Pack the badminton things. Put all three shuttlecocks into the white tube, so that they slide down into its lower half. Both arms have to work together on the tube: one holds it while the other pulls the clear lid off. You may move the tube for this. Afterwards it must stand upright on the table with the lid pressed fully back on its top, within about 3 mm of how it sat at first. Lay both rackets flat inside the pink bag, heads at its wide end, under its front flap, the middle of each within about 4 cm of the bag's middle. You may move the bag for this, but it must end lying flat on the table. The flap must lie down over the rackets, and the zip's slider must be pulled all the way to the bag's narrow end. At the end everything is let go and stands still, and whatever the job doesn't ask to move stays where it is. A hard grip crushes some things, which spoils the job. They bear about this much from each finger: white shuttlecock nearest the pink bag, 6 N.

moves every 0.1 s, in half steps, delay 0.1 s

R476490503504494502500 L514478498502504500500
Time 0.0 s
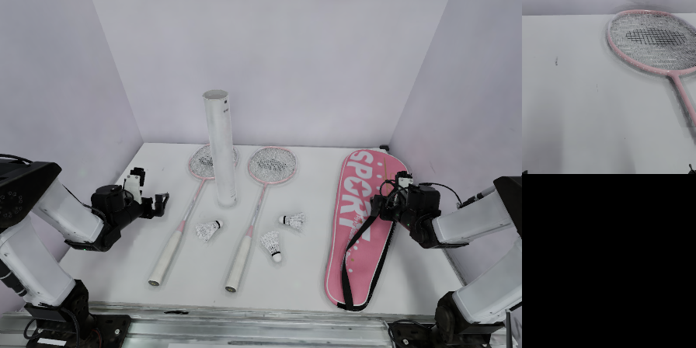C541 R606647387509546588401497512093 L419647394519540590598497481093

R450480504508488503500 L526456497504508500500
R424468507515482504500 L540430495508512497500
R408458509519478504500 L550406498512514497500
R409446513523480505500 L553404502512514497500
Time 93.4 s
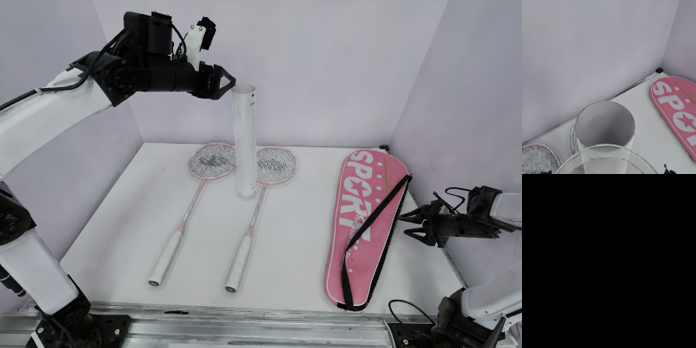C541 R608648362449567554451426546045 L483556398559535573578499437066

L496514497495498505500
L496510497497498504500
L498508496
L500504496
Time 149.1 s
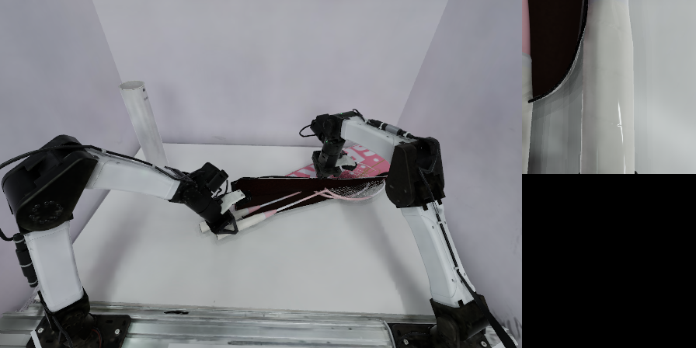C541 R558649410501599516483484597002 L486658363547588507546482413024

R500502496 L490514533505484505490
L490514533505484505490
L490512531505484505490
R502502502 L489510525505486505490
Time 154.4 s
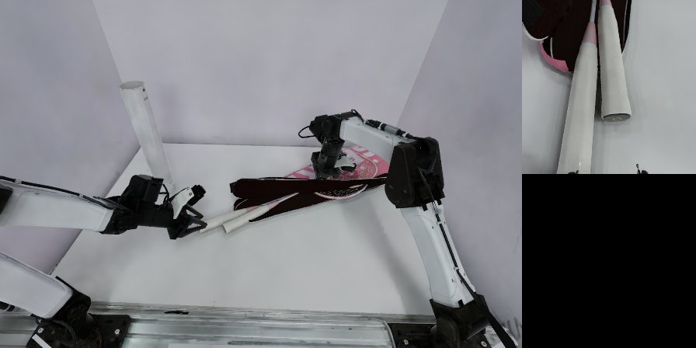C541 R557649409501599515483485597002 L463646362571561534546496411035

L462436503551510468473
L457448513549502474473
L446466519548494478484
L464466516540498483500
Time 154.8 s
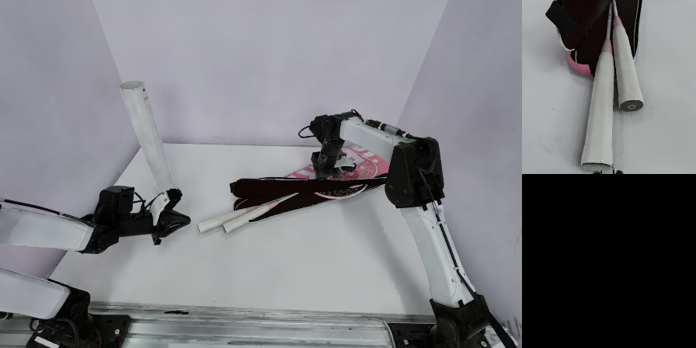C541 R557649409501599515483485597002 L451644362576546547550505414008

L491478507529504488500
L510484501519510492500
L511498495509510495500
L511506491503508496500
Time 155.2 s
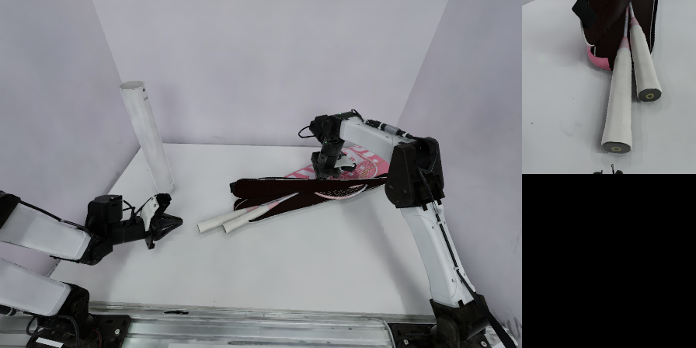C541 R557649409501599515483485597002 L448647362575543550552506415008

L511502493505508495500
L511498495505508495500
L512496497505508495500
L512492499507508495500
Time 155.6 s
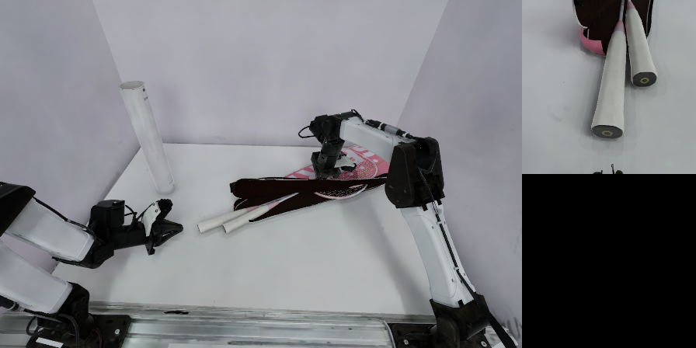C541 R557649409501599515483485597002 L448651361575546548552503415008

L512492499507508495500
L510496497505506495500
L510492499507506495500
L510486501509506495500
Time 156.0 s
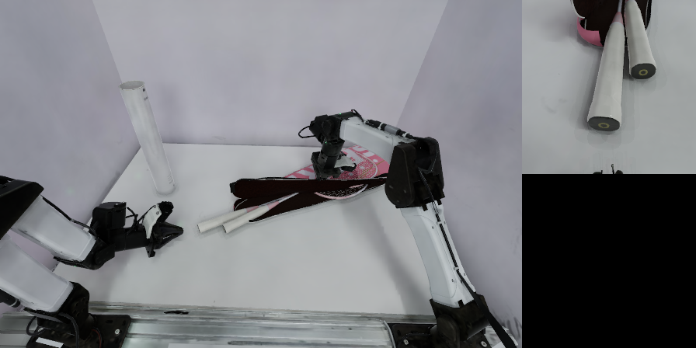C541 R557649409501599515483485597002 L448654360575547547552501415008

L511480505511506495500
L511476507511506495500
L511478507511506495500
L511478505511506495500
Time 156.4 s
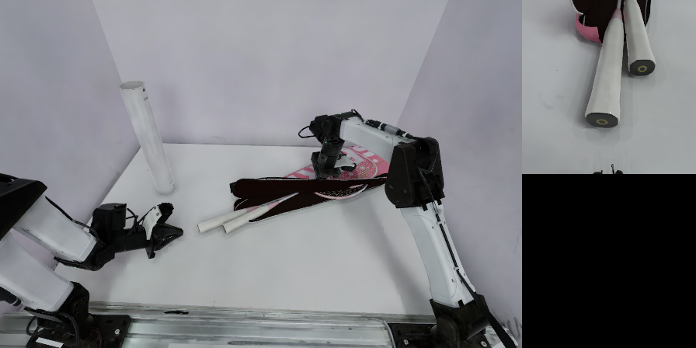C541 R557649409501599515483485597002 L448654360575547547552501415008

L511478505509506495500
L508484503507506495500
L508490501504504498500
L506492501
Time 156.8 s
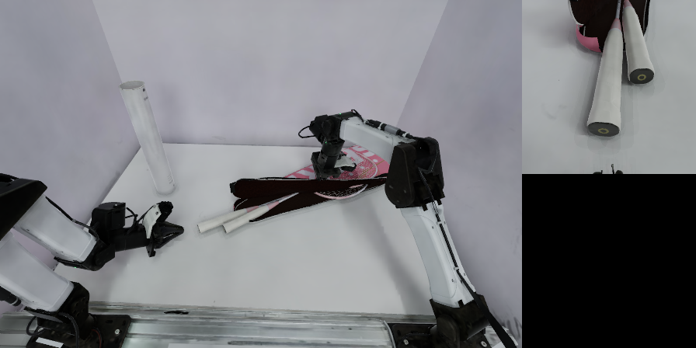C541 R557649409501599515483485597002 L448652360577544547551503414008

L502496502
hold
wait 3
L508514519498496500500
L519530538496492498500
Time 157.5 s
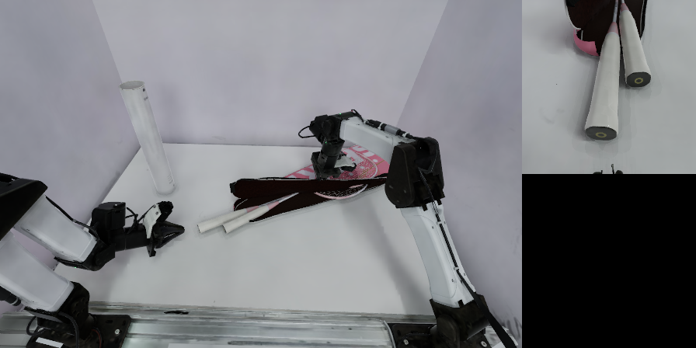C541 R557649409501599515483485597002 L449651360577543547550504414008

L527548543490492501500
L527554543486490504500
L525526543494490503500
L523506542500490500500
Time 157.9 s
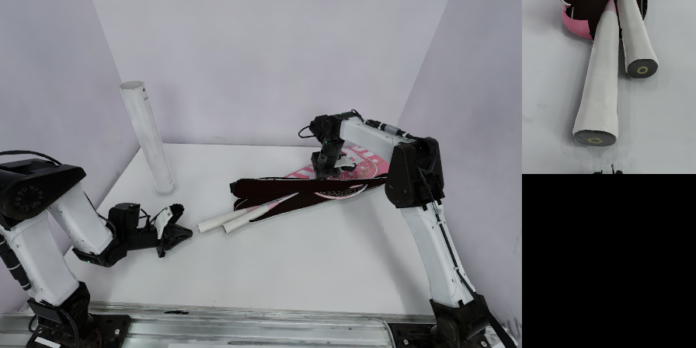C541 R557649409501599515483485597002 L454660363577548541549497413008

L521498538500488500500
L520498536500488500500
L524502535498488502500
L529504537498490502500
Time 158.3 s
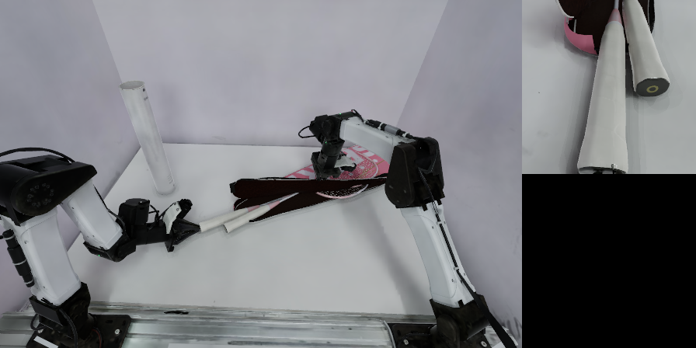C541 R557649409501599515483485597002 L459659367577547543549498413008

L533508538496490502500
L533512536494490503500
L533516536492490503500
L532520534493490505500
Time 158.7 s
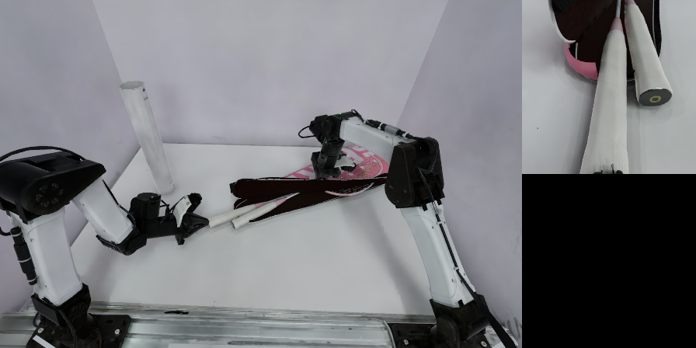C541 R557650409501599515482485597002 L465657372578546544549500413008

L534522532493492505500
L534524532491490505500
L532524532491490505500
L532524534491490505500
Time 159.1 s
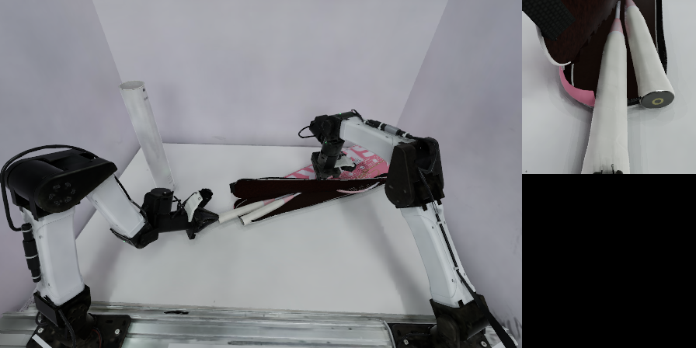C541 R557650409501599515482485597002 L473657377578546543548500412008

L530524535493490505500
L531524537493490505500
L533524536493490505500
L533524536491490507500
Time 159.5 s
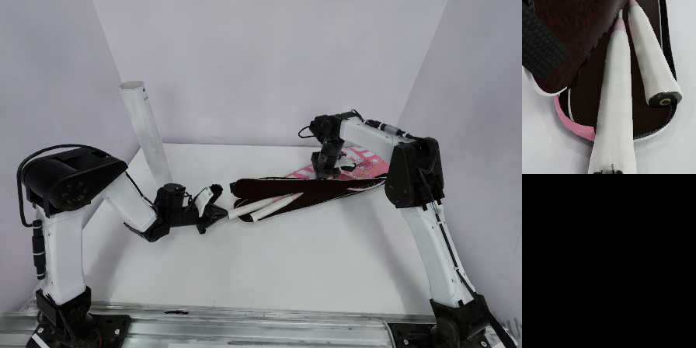C541 R557650409501599515483485597002 L480657381578545542548500412008

L534524534491490507500
L534524534493490507500
L532526532493490505500
R496500497 L538526534493492505500
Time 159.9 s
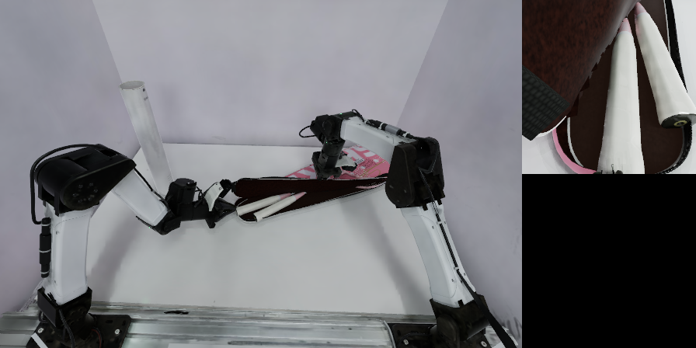C541 R558649410502599515483485597002 L485657385578546543548500412008

R485500494 L542526531493492505500
R478500488497494504499 L546526531493492505500
R470502483497492506499 L554520530496496502500
R459504481495490509499 L562512529498498500500
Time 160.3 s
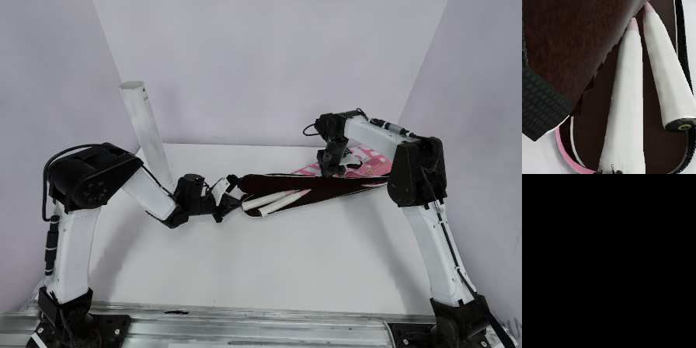C541 R563649412506598518487483598002 L489657391577546544550500413008

R451506476493488511499 L553514518
R442506469490486513499 L545512505
R441508463488486514499 L542512499
R441508461488486514499 L542512497
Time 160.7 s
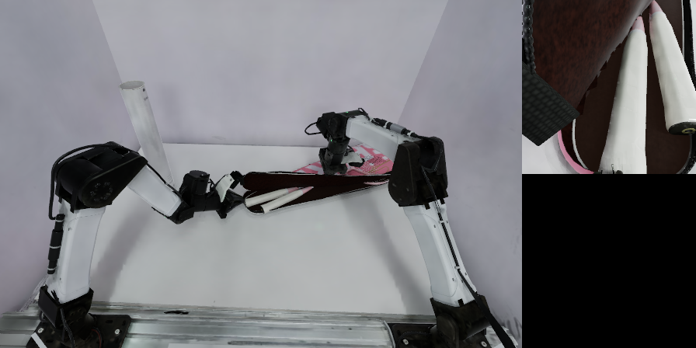C541 R565648414508597521488480597002 L491657394576547546552500414008

R441508461486486514499 L546504496504504498500
R441508461486486514499 L548498496507508495500
R441506461486486514499 L533496486507508495500
R441506461486486514499 L517494474507508495500
R441506461486486514499 L495500458506508497500
R441506461486486514499 L473508445502508500500
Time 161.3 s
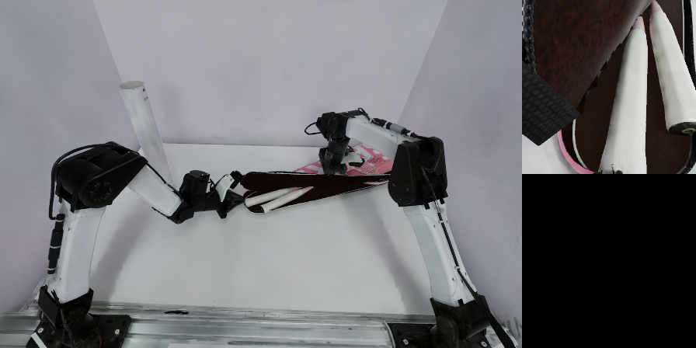C541 R565648414508597521488480597002 L491657394576546546552500414008

R443508463488486514499 L460528432493508507500
R450506472490488513499 L451548431484506516500
R464502482493490513499 L446566436477504523500
R475502489495494513499 L449572446475502523500
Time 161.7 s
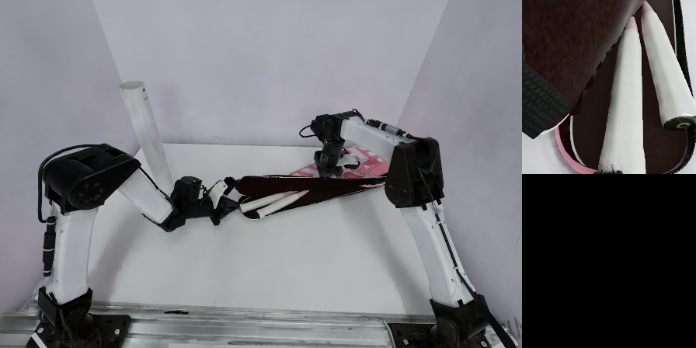C541 R560649410507598517484484597002 L486657387577547544550501413008

R483498494497496512499 L445550430470500532500
R490496499499496510499 L439530413465500541500
R496496500499498508499 L456486423478502531500
R507496509501504508499 L487430455502504514500
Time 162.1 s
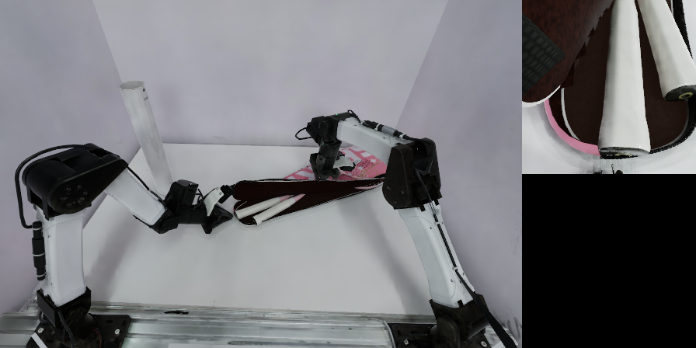C541 R556650408504599514479487597002 L481660378572559536548495412008

R520496516502510504499 L494450481507500507500
R522496517504510503499 L488496487501498510500
R520496516504510502499 L483524492495496511500
R518498514504510500499 L483526496497494510500
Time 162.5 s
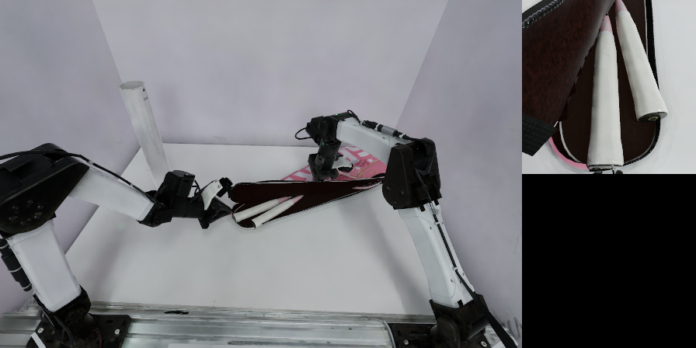C541 R555650407501599513478488597002 L482650375573558536545498411008

R518496514506508497499 L486522498499494508500
R518496514506508497499 L486520500499494508500
R518498514505508495499 L488518497499496506500
R518498512505508493499 L489516495499498506500
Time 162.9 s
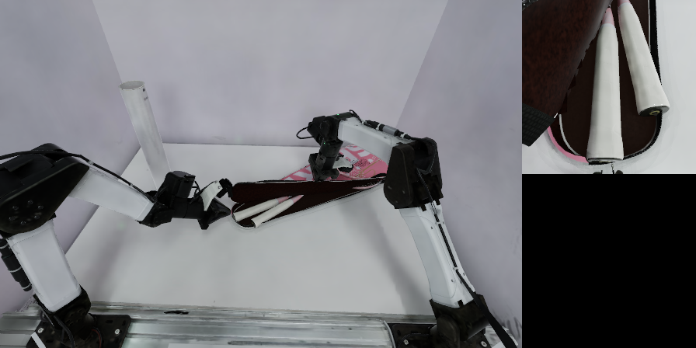C541 R555650408498599513479487597002 L481651375571560537547499412008

R515498508503508494499 L494512497
R513498505503506494499 L498506498
R512498501501504492499
R510498501501502492499
